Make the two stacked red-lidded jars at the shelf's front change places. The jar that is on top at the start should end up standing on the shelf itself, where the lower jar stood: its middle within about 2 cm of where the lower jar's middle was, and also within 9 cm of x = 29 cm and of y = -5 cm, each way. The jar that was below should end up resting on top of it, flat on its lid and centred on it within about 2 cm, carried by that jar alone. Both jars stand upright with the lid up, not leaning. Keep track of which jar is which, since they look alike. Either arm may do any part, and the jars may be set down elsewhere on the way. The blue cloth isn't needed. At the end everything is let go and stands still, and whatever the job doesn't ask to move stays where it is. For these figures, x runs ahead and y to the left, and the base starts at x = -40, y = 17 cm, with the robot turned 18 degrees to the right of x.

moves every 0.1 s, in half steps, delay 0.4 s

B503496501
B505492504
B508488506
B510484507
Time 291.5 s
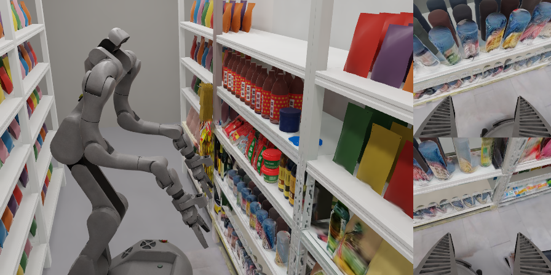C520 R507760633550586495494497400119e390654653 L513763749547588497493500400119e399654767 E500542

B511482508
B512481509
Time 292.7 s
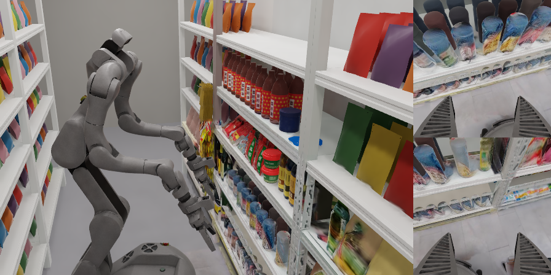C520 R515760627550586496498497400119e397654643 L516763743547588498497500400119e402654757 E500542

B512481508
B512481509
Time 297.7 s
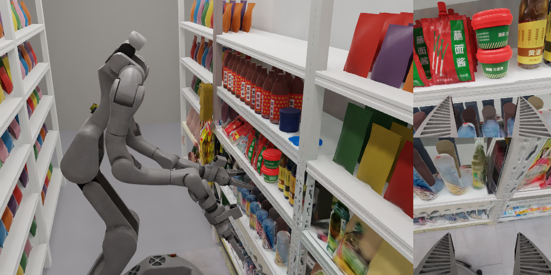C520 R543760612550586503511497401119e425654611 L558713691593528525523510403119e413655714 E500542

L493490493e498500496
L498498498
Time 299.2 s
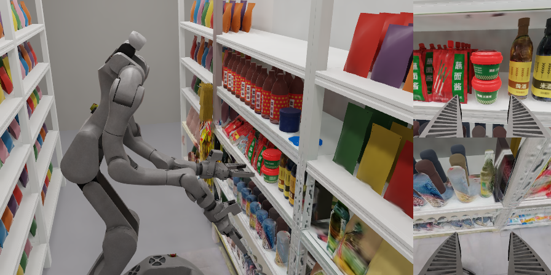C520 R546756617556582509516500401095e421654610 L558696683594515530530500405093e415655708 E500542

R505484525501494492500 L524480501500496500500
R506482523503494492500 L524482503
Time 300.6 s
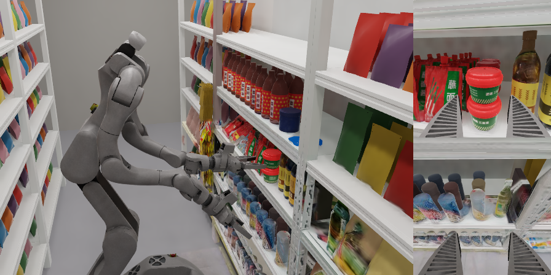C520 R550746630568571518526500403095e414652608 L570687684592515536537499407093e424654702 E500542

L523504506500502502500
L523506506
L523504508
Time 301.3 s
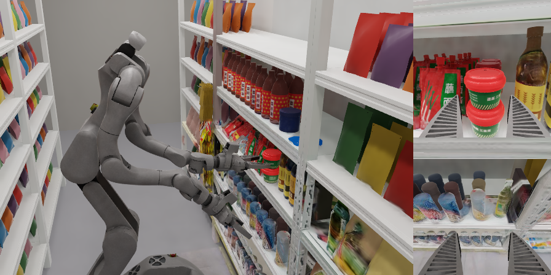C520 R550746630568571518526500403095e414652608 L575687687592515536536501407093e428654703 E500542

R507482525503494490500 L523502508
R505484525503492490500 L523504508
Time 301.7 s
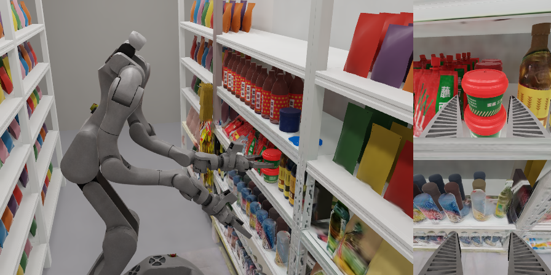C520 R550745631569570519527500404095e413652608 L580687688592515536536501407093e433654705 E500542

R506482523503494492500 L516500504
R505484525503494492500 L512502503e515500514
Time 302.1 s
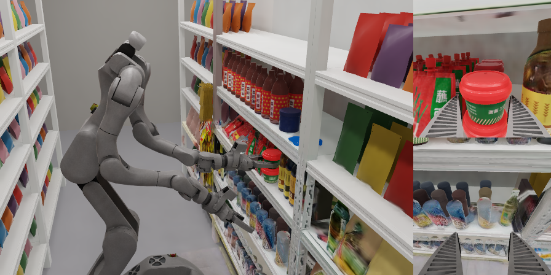C520 R552742636573565523531500405095e412652607 L584688690592515536536501407093e437654706 E500542

R506484523503494492500 L504500502498500500479
R505484525505494492500 L502500500500500500479
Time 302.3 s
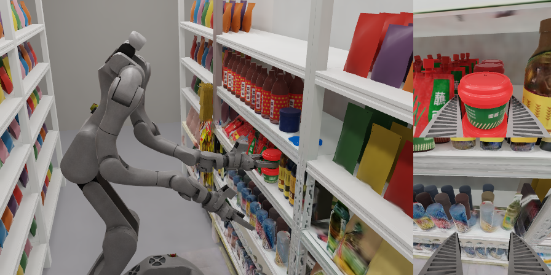C520 R553740638574562525532500405095e412652607 L586688690592515536536501407093e438654706 E500542

R508484523505494492500 L502496500500500500479
R507484525505494492500 L500490500
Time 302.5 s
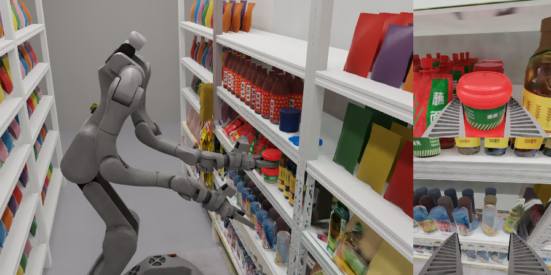C520 R554738640575560527534500406095e412652606 L586688691592516536536501407082e439654707 E500542

R507482525503494490500 L494482497
R509480525503492490500 L488478495
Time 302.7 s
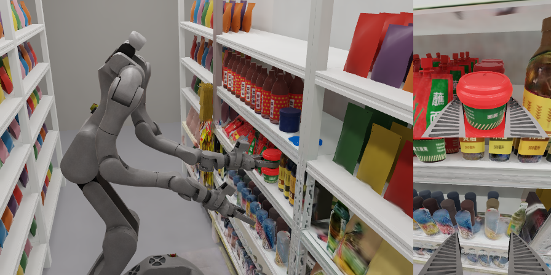C520 R554737643576558529536500407095e411652606 L587688691592516536536501407082e439654707 E500542

R512480523505492490500 L481484494
R514478524505494490500 L475492491
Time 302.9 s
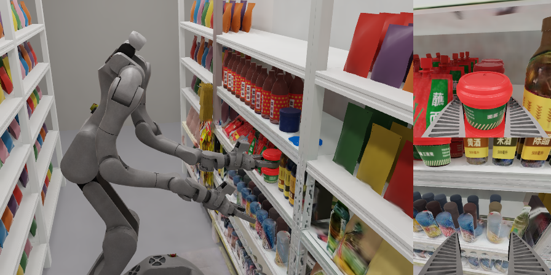C520 R555735645577555531538500407095e411652606 L587688691592516536536501407082e439654707 E500542

R511478525505494492500 L471498489
R511478527505494492500 L473498489
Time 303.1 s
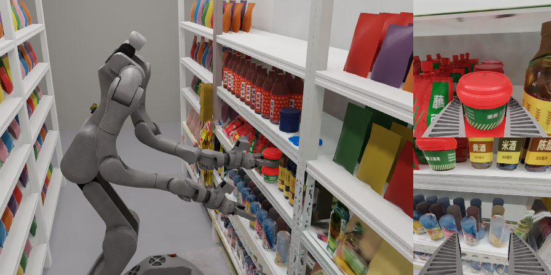C520 R555734647578552534540500408095e411652606 L586686690592516536536501407082e438654707 E500542

R513478526505494490500 L473496491
R513478526505494490500 L473496491
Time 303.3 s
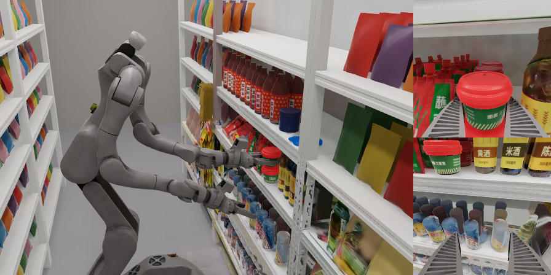C520 R556732649579549536542500409095e412652605 L584685690592516536536501407082e436654707 E500542

R512478523505494492500 L471496491
R511478525505494492500 L471496493
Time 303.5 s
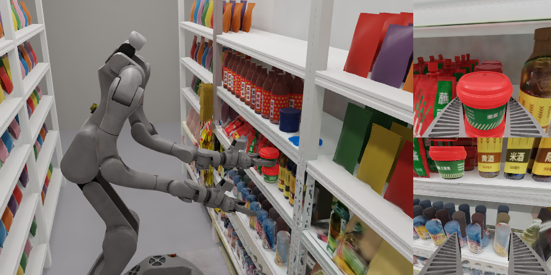C520 R556731652580547538543500410095e412652605 L581685688592516536536501407082e434654707 E500542

R513480526505494492500 L470496497
R513480526505494490500 L470496499500502500490
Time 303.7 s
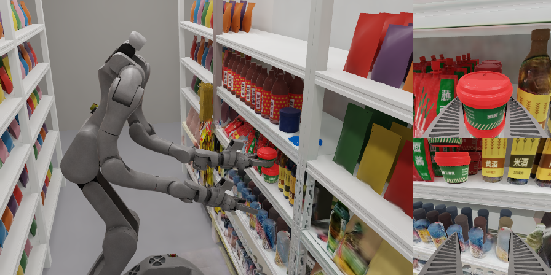C520 R557729654580545540545500411095e413652605 L579685688592516536536501407082e433655706 E500542

R514478524507494491500 L471496505500504498490
R511476525507494493500 L471498507500506498490
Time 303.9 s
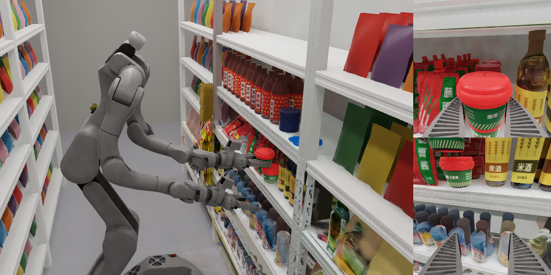C520 R558727656581541543547500412095e414653605 L576685687592516536536501407082e430655706 E500542

R512476523505494492500 L475496511e455500509
R511476525505494490500 L476496516498504500490e455498507
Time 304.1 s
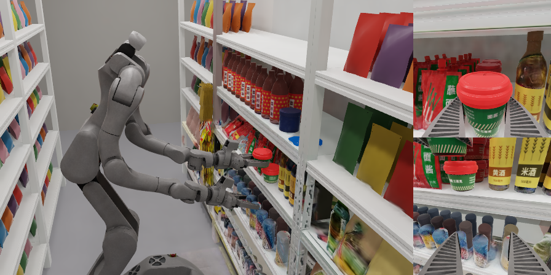C520 R559726659581538545549500413095e415653605 L573685686592516536536501407082e427655707 E500542

R514478524507494493500 L478496518498506500490
R514478524507494493500 L480498520500506500490
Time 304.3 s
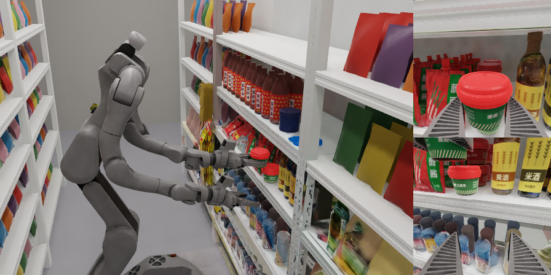C520 R559724661581535547550500414095e416653605 L570685687592516535535501406082e424655708 E500542

R516476524505496492500 L481502524500506500490
R516476524505496492500 L483500524
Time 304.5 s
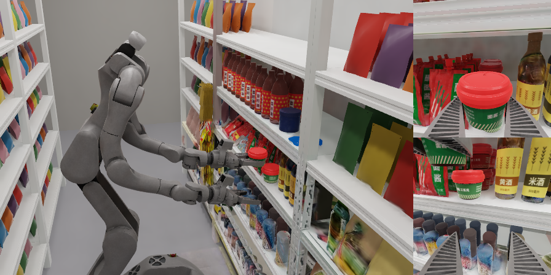C520 R560722664581532549552500415095e417653605 L568685688593516533533501406082e420655709 E500542

R516476522505496492500 L483500524498506500490
R516476522505496494500 L484500522498506500490
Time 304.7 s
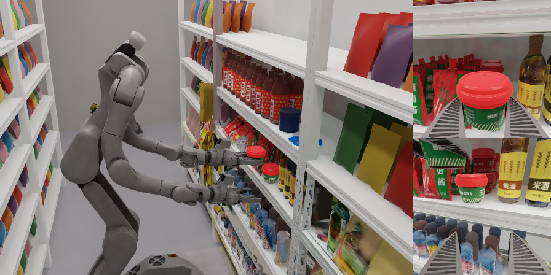C520 R561721666581530551554500416095e419654606 L566684690594516531532501405082e416655711 E500542

R516476524505496494500 L481498524500506500490
R516476522505498494500 L484498520
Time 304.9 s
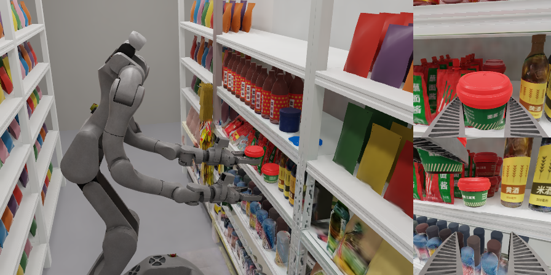C520 R562719668581527553555500416095e420654606 L564684693594516530530501405082e413655714 E500542

R513484513 L489500513
R513484513504498498500 L491496509498504500490
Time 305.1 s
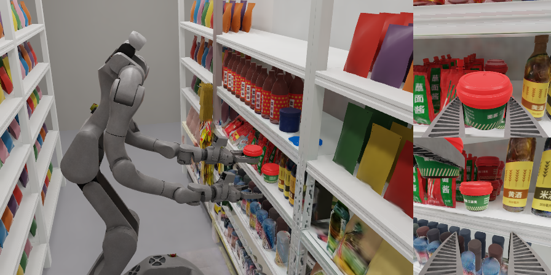C520 R563717670580524554556499417095e422654607 L563684695595516528528500404082e410654716 E500542

R515482514504498496500 L493490513
R515482514 L492492515
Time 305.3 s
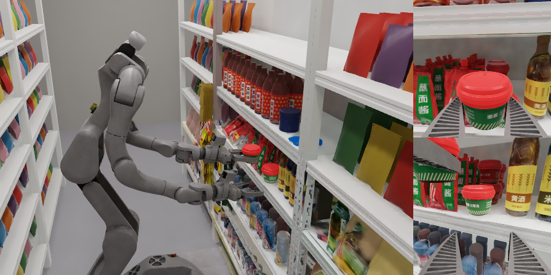C520 R564715672580522555557499418095e423654607 L561684698595516526526501404082e408654719 E500542

R514480516 L490490515498502500490
R518478518502500496500 L490484517
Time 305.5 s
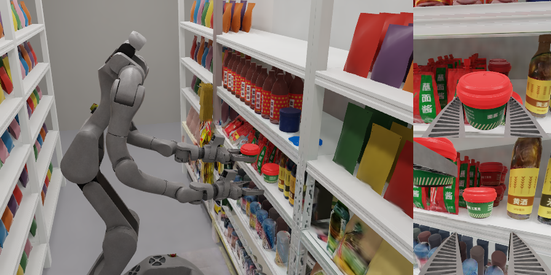C520 R564714673580521556557500418095e424655608 L560684699595516526526501403082e406654720 E500542

R520476518 L490482519500502500490
R520476518502500496500 L490482519
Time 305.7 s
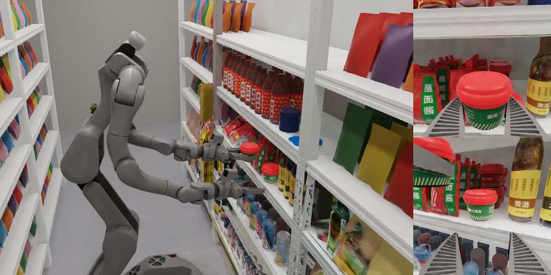C520 R565713675580520556558500418095e425655608 L560684701596516525525501403082e405653722 E500542

R520476518 L488482519498504500490
R520478518502500496500 L488482517
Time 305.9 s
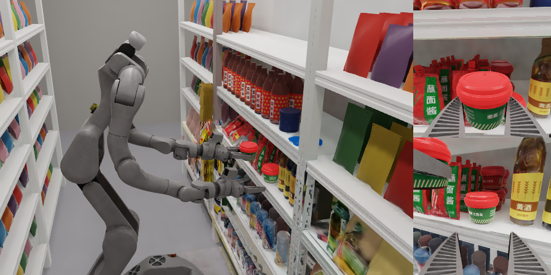C520 R566712676580519557558500418095e425655609 L559683703596516524524500403082e403653723 E500542

R515486512 L493488509
R510492503 L498494500
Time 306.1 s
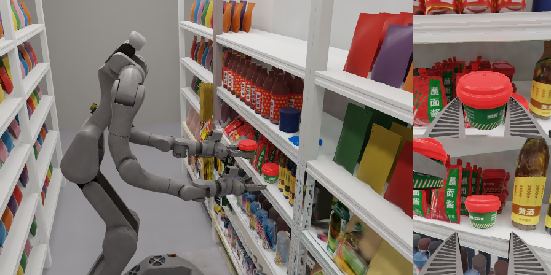C520 R568710678580518557558500418095e426655610 L558681705596516524524501403082e401652725 E500542

R506494501
R506494501
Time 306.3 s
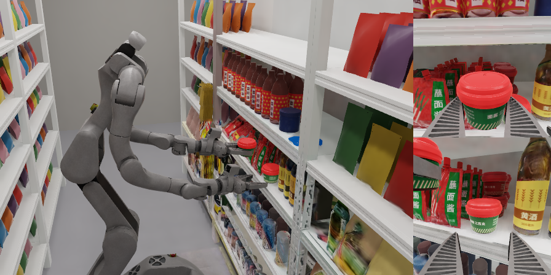C520 R569708680580517557558500418095e427655611 L557679707596516523523501403082e400651727 E500542

R504494500
R504496500
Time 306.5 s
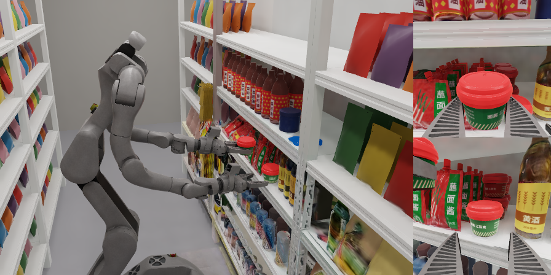C520 R570707681580516557558500418095e428655612 L556678708596516523523501403082e399651728 E500542

hold
hold
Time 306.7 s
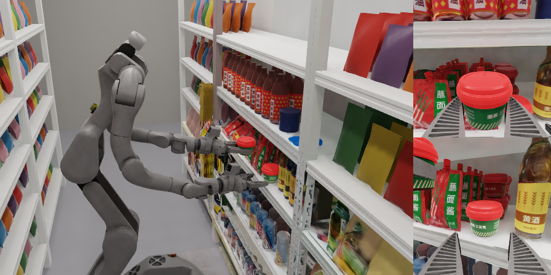C520 R570707681580516557558500418095e428655612 L556678708596516523523501403082e399651728 E500542

hold
R508500505
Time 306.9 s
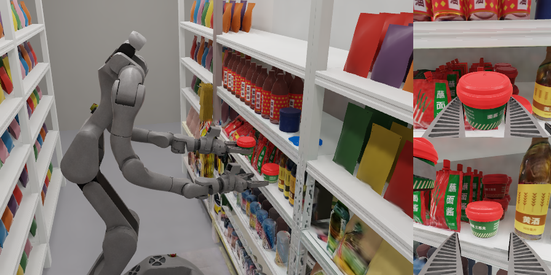C520 R570707681581516557558500418095e429655612 L556678708596516522523500403082e398650728 E500542

R517498510
R521498514
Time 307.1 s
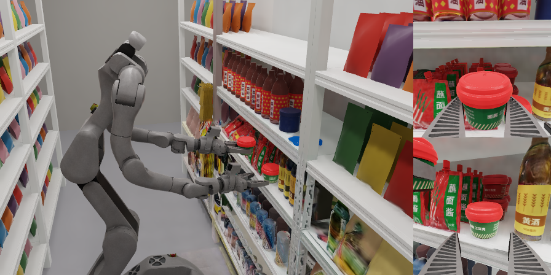C520 R571707681581516557558500418095e429655612 L556678708596516522523500403082e398650728 E500542

R521500514
R521500514
